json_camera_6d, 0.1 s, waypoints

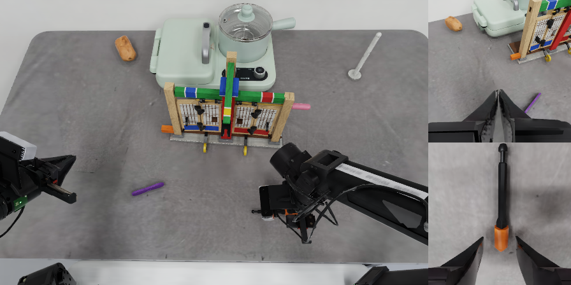R 193 166 690, 6 49 87, 2 -87 49, 37. L -281 35 555, 34 -38 86, 91 36 -21, 0. Camera 702, 0 -49 -87
{"right": {"position": [0.193, 0.166, 0.690], "rotation": [-0.998, 0.014, 0.062, 0.018, -0.874, 0.485], "gripper": 0.037}, "left": {"position": [-0.281, 0.035, 0.555], "rotation": [0.228, -0.854, -0.468, 0.911, 0.357, -0.207], "gripper": 0.000}}

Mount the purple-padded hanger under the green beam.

{"right": {"position": [0.191, 0.165, 0.693], "rotation": [-0.999, 0.011, 0.052, 0.015, -0.878, 0.479], "gripper": 0.003}, "left": {"position": [-0.281, 0.035, 0.555], "rotation": [0.243, -0.850, -0.467, 0.906, 0.371, -0.205], "gripper": 0.000}}
